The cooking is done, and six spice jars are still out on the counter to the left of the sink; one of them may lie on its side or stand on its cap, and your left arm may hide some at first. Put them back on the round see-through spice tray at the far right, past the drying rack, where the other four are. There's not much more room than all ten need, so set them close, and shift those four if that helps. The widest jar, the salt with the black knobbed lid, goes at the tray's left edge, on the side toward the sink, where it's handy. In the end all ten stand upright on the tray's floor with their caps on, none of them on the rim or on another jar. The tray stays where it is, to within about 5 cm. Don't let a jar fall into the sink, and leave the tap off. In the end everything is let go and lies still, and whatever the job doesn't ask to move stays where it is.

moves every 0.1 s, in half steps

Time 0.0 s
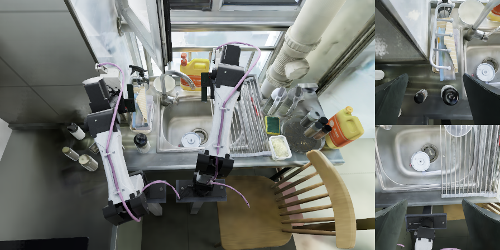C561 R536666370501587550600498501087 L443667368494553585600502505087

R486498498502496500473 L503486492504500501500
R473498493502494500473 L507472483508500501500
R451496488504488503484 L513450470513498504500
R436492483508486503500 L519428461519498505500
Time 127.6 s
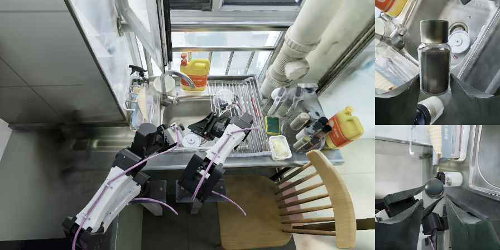C561 R511691353422528556539592507036 L489702349555550567552542426044

R492504501500498500524
R486508502500498500524
R475508504498498500514
R469508505493500503500
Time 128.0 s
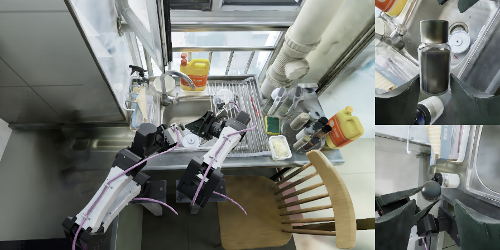C561 R509693354422528556542590514059 L489702349555550567552542426044

R476502500489502506500
R478506498482504509500
R481510503485504506500
R479510503487504504500
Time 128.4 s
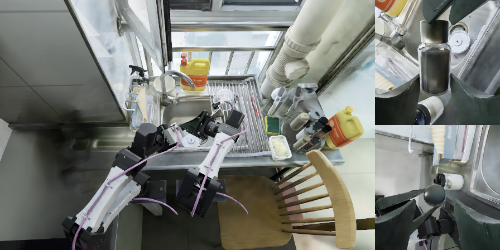C561 R504693354420526554540591514059 L489702349555550567552542426044

R483510503485506504500
R487512504486508502500
R489514506486508502500
R489514506488508500500
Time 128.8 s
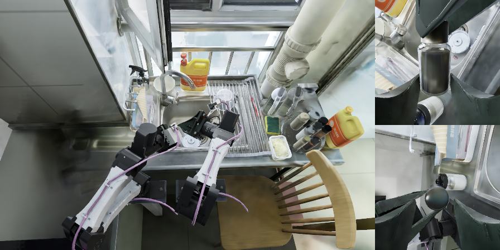C561 R501694354420526554538591513060 L489702349555550567552542426044

R493514507488508500500
R499512508488508498500
R505510509490508496500
R507510509495506495500
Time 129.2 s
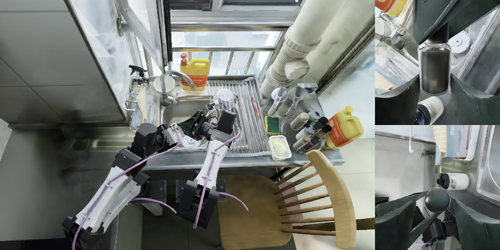C561 R499694354420526553537593509060 L489702349555550567552542426044

R507510509497506495500
R507508509499506496500
R505508507499504496500
R504506503
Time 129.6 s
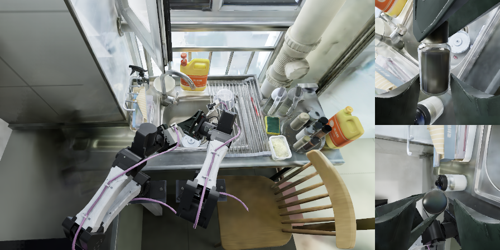C561 R500695355421528555538592508060 L489702349555551567552542426044

R502504502
hold
hold
hold
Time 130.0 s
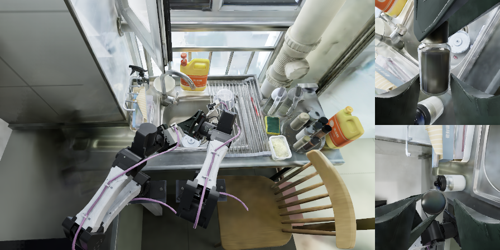C561 R500695355422529555539592508060 L489702349555551567552542426044

hold
R500500500500500500460
R500500500500500500460
R500500500500500500460
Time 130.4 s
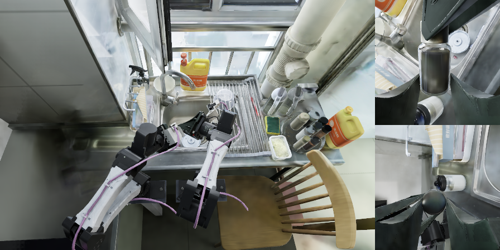C561 R500695355422529555539592507035 L489702349555551567552542426044

R500500500500500500466
R500500500500500500466
R500500500500500500466
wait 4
L500500500500500500527
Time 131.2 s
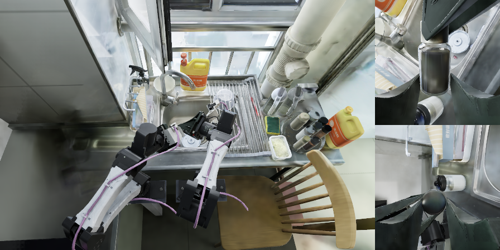C561 R500695355422529555539592507035 L489702349555551567552542426045

L500500500500500500527
L498500500500500502523
R498496498 L496510497
R498494498 L496512497
